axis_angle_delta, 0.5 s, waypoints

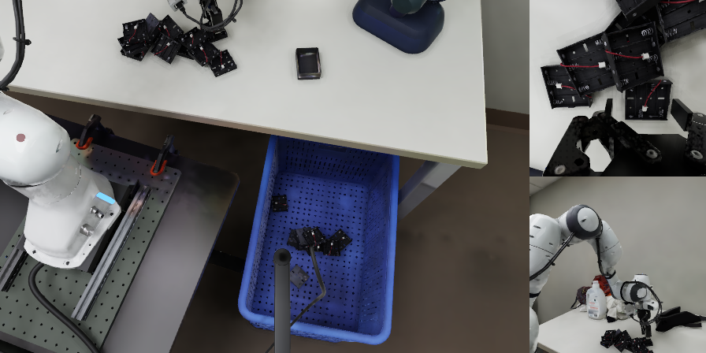R 539 -116 34, -3 -3 -100, 76 65 -4, 78. Camera -152 -481 831, 37 12 -92, 30 -95 0

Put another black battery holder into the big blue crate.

position: 1.2 -0.1 -2.4; rotation: 0.65 -0.71 0.27 2.3; gripper: 7.8
